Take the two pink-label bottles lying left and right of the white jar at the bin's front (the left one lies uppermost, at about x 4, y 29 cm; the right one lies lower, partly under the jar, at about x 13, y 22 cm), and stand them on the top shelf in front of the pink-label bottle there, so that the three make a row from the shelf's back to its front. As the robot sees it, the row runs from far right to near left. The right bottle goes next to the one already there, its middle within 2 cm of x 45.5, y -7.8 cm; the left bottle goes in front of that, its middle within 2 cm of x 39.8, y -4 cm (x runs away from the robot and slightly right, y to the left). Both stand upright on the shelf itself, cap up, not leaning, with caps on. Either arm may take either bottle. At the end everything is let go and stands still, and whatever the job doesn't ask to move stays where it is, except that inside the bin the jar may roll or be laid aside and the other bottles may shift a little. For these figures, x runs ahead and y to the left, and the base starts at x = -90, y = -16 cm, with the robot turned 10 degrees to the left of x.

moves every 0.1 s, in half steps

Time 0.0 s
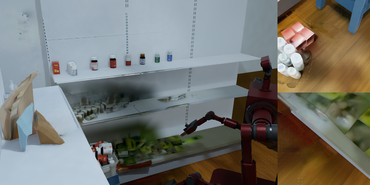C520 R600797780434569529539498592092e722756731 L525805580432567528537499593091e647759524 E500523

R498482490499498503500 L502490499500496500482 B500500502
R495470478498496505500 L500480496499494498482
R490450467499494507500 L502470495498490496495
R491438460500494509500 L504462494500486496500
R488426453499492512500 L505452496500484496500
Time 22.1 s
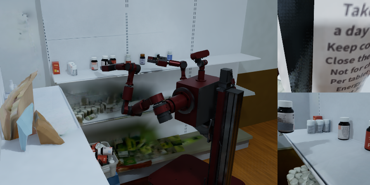C520 R518623773401485506507498600092e598712768 L429633747432520571573503568059e479695678 E500523

L459496607499512501490e492476503
L453504616500514500490e490474504
L450516616503516497490e492472503
L450526610506516494490e492472503
L450532599505514491490e492472503
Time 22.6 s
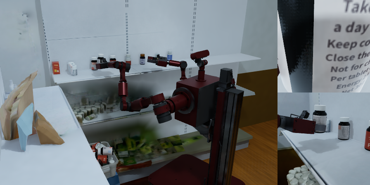C520 R517623773401485506507498600092e598712768 L418636776443520579581500559059e477688679 E500523

L454534583507510490490e492472503
L462530563507508490490e493478502
L471526545505506491490e496482502
L484514523506504494490e497492500
L493504507e500498500
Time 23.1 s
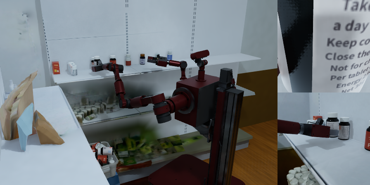C520 R518623773401485506507498600092e598712768 L409644791450520584585490552059e476683679 E500523

hold
hold
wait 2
L500508503499498501490
L500516506
L500518506497500500490
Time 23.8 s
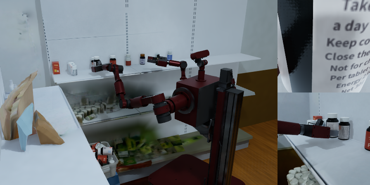C520 R517623773401485506507498600092e598712768 L408646792449520584584491553059e476684679 E500523

L499520504
L500516503
L499514501
L500512500
L500508500
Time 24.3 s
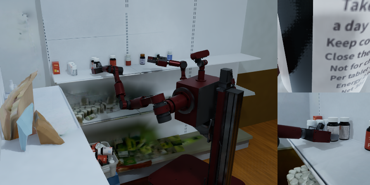C520 R517623773401485506507498600092e598712768 L408649792449521584584491553059e476685679 E500523

L500504500499500499521
L500502500500500500521
L500502500500500500511
hold
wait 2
L512486481
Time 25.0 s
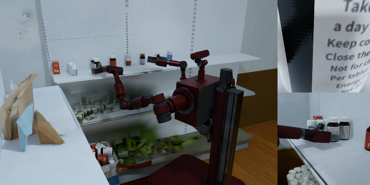C520 R517623773401485506507498600092e598712768 L408650792450521584584491553079e476686679 E500523

L522472463
L534460444
L544450428
L546446422
L548444421
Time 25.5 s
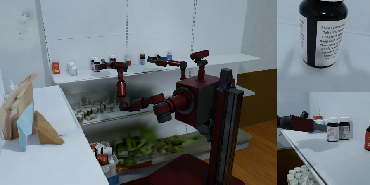C520 R518623773401485506507498600092e598712768 L419636774450521584584491553079e476688678 E500523

L548444421
L548444421
L548442421
L549440422
L548442424
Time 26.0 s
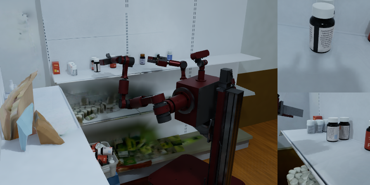C520 R518623773401485506507498600092e598712768 L431622754450521584584491553079e475683678 E500523

L548442424
L538452437
L531460450
L516478474
L503494494
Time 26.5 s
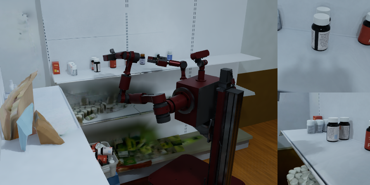C520 R518623773401485506507498600092e598712768 L441610740450520584585492553079e473674679 E500523

hold
hold
L490520496498496496500e503512500
L463572484494488486500e508544497
L433642463491476472500e518584492
L416708437486464459500e531618485
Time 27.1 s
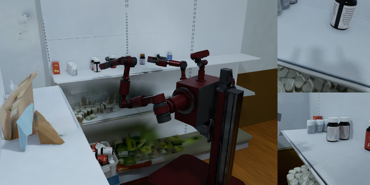C520 R518623773401485506507498600092e598712768 L432626735444530578578485561079e475683679 E500523

L420762407480454451500e545642473
L440798371475448445500e560652460
L472814338469442443500e574654449
L495678401481466468500e546586466
L518668388481466468500e551580461
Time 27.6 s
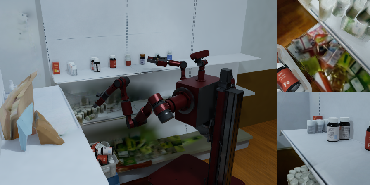C520 R518623773401485506507498600092e598712768 L420699701441571537529476593079e491719668 E500523

L547734321471448455500e581610439
L576732301466444454500e590610428
L586680322469452463500e582586434
L578624362477464472500e564560447
L550568418485478483500e537532469
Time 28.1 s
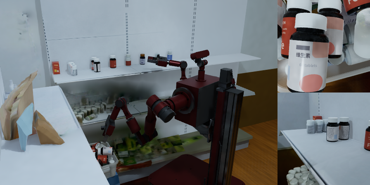C520 R518623773401485506507498600092e598712768 L438746658462592495484498599079e509741653 E500523

L519524471494492494500e514512488
L504504496
hold
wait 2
L503512500501502493500
L507524498502504486500
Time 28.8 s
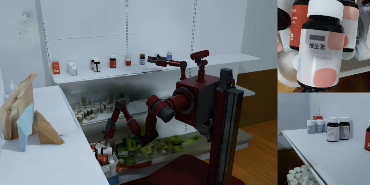C520 R517623773401485506507498600092e598712768 L440748656465593494482500598079e511742652 E500523

L506520497500502489500
L504520498501504484500
L506524500502506477500
L506524500504504479500
L506524500504506479500
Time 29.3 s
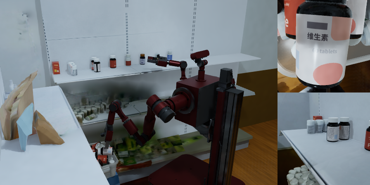C520 R517623773401485506507498600092e598712768 L442755655481598497486501599079e507740653 E500523

L506526500504506476500
L506524500502504477500
L506522500502506477500
L504524498502506477500
L503526500504506479500
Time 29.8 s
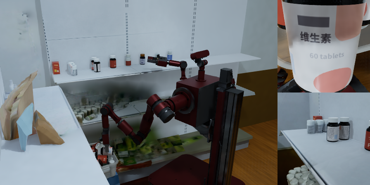C520 R518623773401485506507498600092e598712768 L444763655506600500492501600079e501738652 E500523

L503514500503504489500
L501514499501500496500
L503524500
L501524501
L503520500
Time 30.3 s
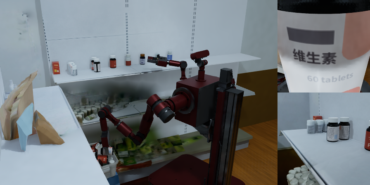C520 R518623773401485506507498600092e598712768 L444768655510600500493500600079e500738651 E500523

L501518499
L500510500499500499460
L500502500499500499460
L500500500500500500460
L500500500500500500460
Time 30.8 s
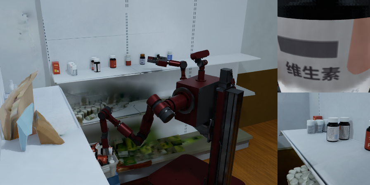C520 R518623773401485506507498600092e598712768 L444770655510599500494501600057e501739651 E500523

L500500500500500500460
L500486500
L503472500
L503456500
L503444500
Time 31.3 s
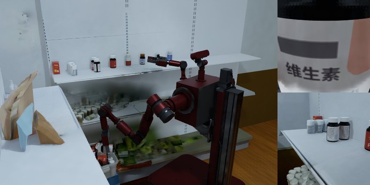C520 R517623773401485506507498600092e598712768 L445763655511599500493501600057e499737653 E500523

L501444501e482472527
L501448501e484472529
L503472503
L501494501
hold
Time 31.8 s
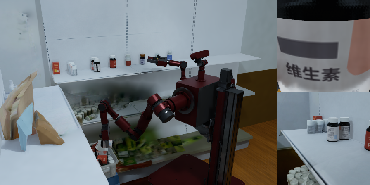C520 R517623773401485506507498600092e598712768 L445754655510600500493501600057e495732657 E500523

hold
L499476504501502501490
L500454508
L496434521505504513490
L492420534508508521490
L490416546509512525490e501458548
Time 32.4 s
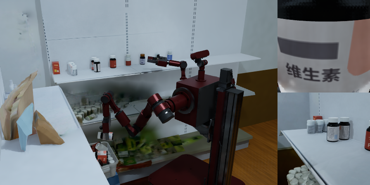C520 R517623773401485506507498600092e598712768 L444741659502600503497497600057e492727661 E500523

L487416554511516529490e510454554
L487416563512514531490
L486418564513514532490
L485420565513516532490
L485420565512516531490
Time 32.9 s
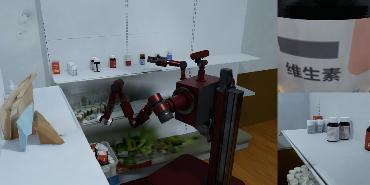C520 R517623773401485506507498600092e598712768 L440716677472594517515487598057e495716673 E500523

L485420565512516531490e524462542
L486420567512516531490e528464540
L487420568512514531490
L486422567512514531490
L487420565512514531490
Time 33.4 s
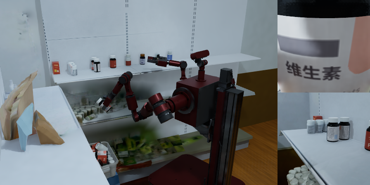C520 R517623773401485506507498600092e598712768 L436695695449580532534484593057e499708681 E500523

L487418565512516534490
L489420564512516534490
L492420564512514531490
L492418564512516531490
L492416561512516531490
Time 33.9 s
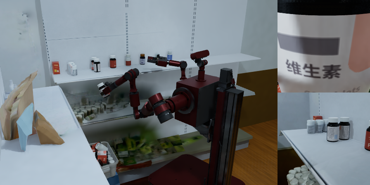C520 R517623773401485506507498600092e598712768 L433674711435559548550486586057e501705684 E500523

L493414560512514531490
L494412558511514532490
L497412555511516532490
L497412552512516531490
L498408548511514529490
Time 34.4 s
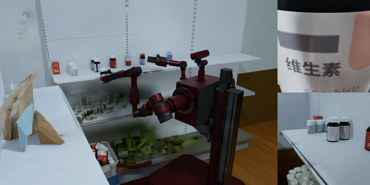C520 R517623773401485506507498600092e598712768 L432647728429529564566495575057e498702684 E500523

L500404547511514529490
L502416538508508518490
L504430528504504507490
L503460514
L501488501
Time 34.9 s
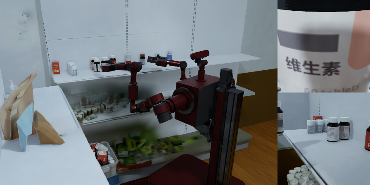C520 R517623773401485506507498600092e598712768 L432630736430517570571500571057e493695686 E500523

hold
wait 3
L496500510499500501490e499502499
L487498537499504504490e494502497
L475500570499512507490e487502493
L463506594499516507490e481500491
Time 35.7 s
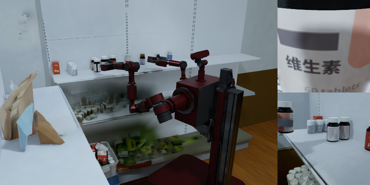C520 R517623773401485506507498600092e598712768 L428630748434516574575503566057e492695685 E500523

L456516607499518504490e480498489
L456526607503518500490e478498488
L456534599506518497490e478500488
L458536582507516496490e481500488
L467530557507510496490e486500492
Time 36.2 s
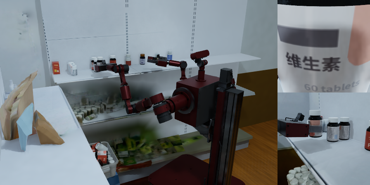C520 R517623773401485506507498600092e598712768 L417638774447513584584500554057e487695682 E500523

L481520532504506496490e491500495
L492508512e497500497
hold
hold
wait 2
L499508501
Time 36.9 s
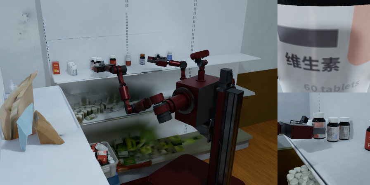C520 R517623773401485506507498600092e598712768 L415640776449513585585498552057e486695681 E500523

L497518506499500501490
L494522506
L496522504497500500490
L497518503
L499514501
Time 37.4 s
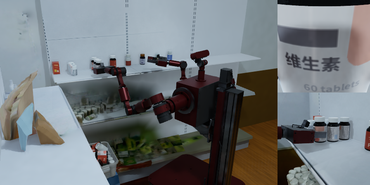C520 R517623773401485506507498600092e598712768 L414645777449514585585499552057e486697681 E500523

L500512500
L500510500
L500504500500498500523
L500502500499498499523
L500502500499500499513
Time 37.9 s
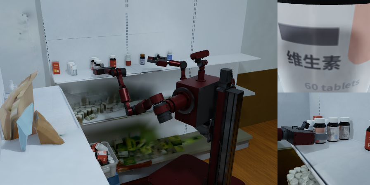C520 R517623773401485506507498600092e598712768 L414646777448514584585499553080e487698680 E500523

hold
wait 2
L509486481
L522474463
L534462447
L539454435
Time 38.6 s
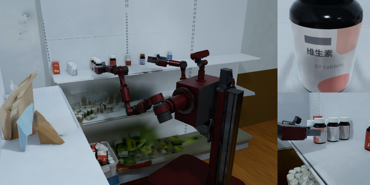C520 R517623773401485506507498600092e598712768 L419639768448514584585499553080e487697681 E500523

L538454437e490492499
L537456441e490488499
L529464453
L523472464
L512486481
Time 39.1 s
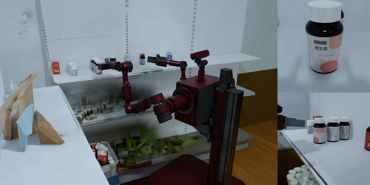C520 R517623773401485506507498600092e598712768 L427630755448514584585499553080e486695681 E500523

L503498497
hold
hold
hold
hold
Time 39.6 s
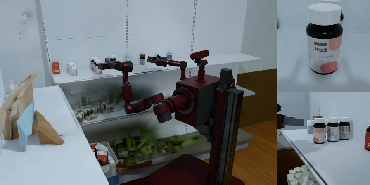C520 R517623773401485506507498600092e598712768 L427629755448514584585499553080e486694682 E500523

hold
hold
hold
hold
hold
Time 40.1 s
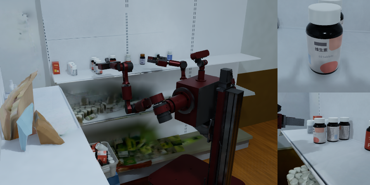C520 R517623773401485506507498600092e598712768 L427629755448514584585499553080e486694682 E500523

hold
hold
hold
hold
hold
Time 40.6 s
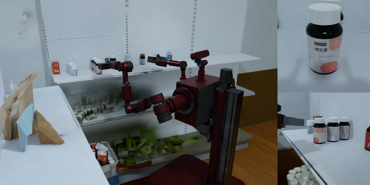C520 R517623773401485506507498600092e598712768 L427629755448514584585499553080e486694682 E500523

done
